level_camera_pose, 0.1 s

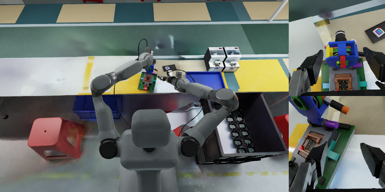R 143 1167 823, -49 61 62, 87 42 26, 52. L 45 1037 889, 11 80 59, 98 1 -20, 60. Camera 1257, 0 88 47, 100 0 0
R536792456451561562587542526052 L511759472511580559598501480060

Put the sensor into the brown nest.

R542791463456564562590535527053
